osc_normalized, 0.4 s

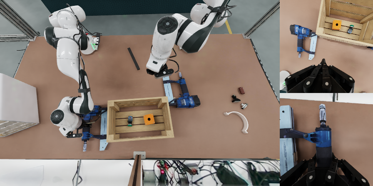R 778 -406 33, 10 -2 -100, 7 -100 3, 55. L 479 117 315, -1 0 -100, 27 -96 0, 0. Camera 824 27 937, -34 -2 -94, 0 100 -2

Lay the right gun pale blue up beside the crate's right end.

[0.001, -0.001, -0.006, -0.004, -0.003, -0.001, 0.70, 0.000, 0.000, 0.000, 0.000, 0.000, 0.000, 0.99]
